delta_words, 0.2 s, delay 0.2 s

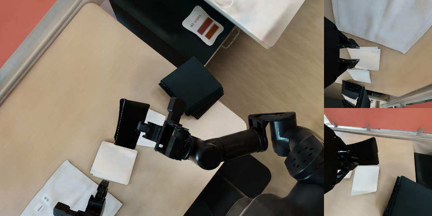R -65 960 -15, -55 81 21, 76 59 -28, 9. L -219 1063 -254, 15 82 55, 23 -57 79, 35. Camera 1137, 1 100 5, 100 -1 0

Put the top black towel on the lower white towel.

R right 24 down 56 near 9 tipright 1 close 9 L right 0 open 1
